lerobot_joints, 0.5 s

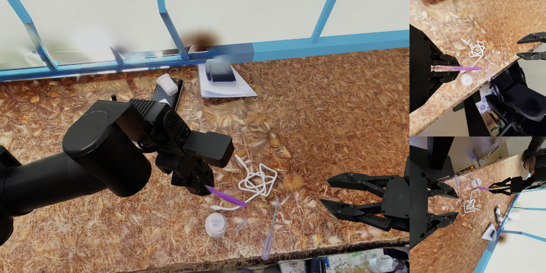R joints -5 -43 -3 -127 -1 46 81, 399 -195 136, 19 69 -69, 97 -26 0, 44. L joints -45 43 -52 -128 -12 59 -87, 363 67 103, -9 -41 -91, -98 20 1, 14. Camera 165 22 740, 45 11 -89, 23 -97 0
{"right_j1.pos": -4.5, "right_j2.pos": -43.2, "right_j3.pos": -3.1, "right_j4.pos": -126.7, "right_j5.pos": -1.0, "right_j6.pos": 45.7, "right_j7.pos": 81.5, "right_grip.pos": 43, "left_j1.pos": -45.5, "left_j2.pos": 43.3, "left_j3.pos": -52.1, "left_j4.pos": -128.1, "left_j5.pos": -12.0, "left_j6.pos": 58.8, "left_j7.pos": -86.7, "left_grip.pos": 14}

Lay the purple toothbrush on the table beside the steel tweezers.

{"right_j1.pos": -4.5, "right_j2.pos": -43.2, "right_j3.pos": -3.1, "right_j4.pos": -126.8, "right_j5.pos": -1.0, "right_j6.pos": 45.7, "right_j7.pos": 81.4, "right_grip.pos": 43, "left_j1.pos": -60.4, "left_j2.pos": 20.1, "left_j3.pos": -62.1, "left_j4.pos": -103.9, "left_j5.pos": -13.5, "left_j6.pos": 57.8, "left_j7.pos": -86.7, "left_grip.pos": 0}
